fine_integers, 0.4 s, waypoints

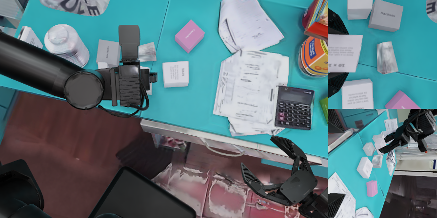R 392 -128 178, 30 90 -31, 95 -31 0, 102. L 414 248 101, 34 23 -91, 57 -82 0, 66. Camera 210 24 845, 21 13 -97, 54 -84 0
39203,-12777,17797,-17041,-12297,-12372,10249,41356,24844,10100,-28204,-8736,-6116,6602

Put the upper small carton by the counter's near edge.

39208,-12781,17799,-17042,-12304,-12388,10299,42080,13193,9731,-28129,-8905,-6283,5952
